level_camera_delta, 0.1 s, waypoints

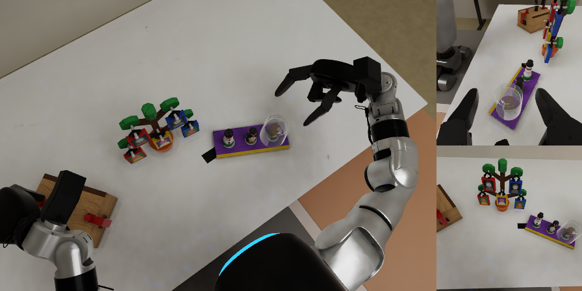R 164 617 305, -67 50 -54, -63 0 78, 81, tips -5 51 146, -3 147 143, -47 55 75. L -376 641 84, 2 99 12, -78 -7 63, 29, tips 12 83 134, 13 130 132, 55 59 67. Camera 765, -1 95 32, 100 1 0

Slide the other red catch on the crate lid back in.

R500501499500500501507t500501500i500499500 L530500490505499483506t500500500i500499500m500500500
